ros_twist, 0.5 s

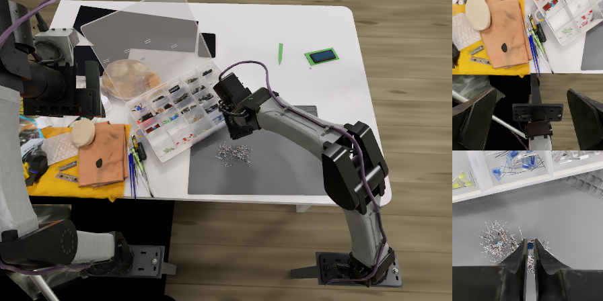R 368 17 51, 37 18 -91, 40 -92 -2, 7. L 271 349 314, 46 -1 -89, 1 -100 1, 87. Camera -38 33 814, 42 2 -91, 4 -100 0

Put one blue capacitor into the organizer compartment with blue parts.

right_twist: {linear: {x: 0.065, y: 0.050, z: 0.070}, angular: {x: 0.12, y: -0.23, z: 0.26}}
right_gripper: {position: 0.004}
left_twist: {linear: {x: 0.000, y: 0.000, z: 0.000}, angular: {x: 0.00, y: 0.00, z: 0.00}}
left_gripper: {position: 0.087}
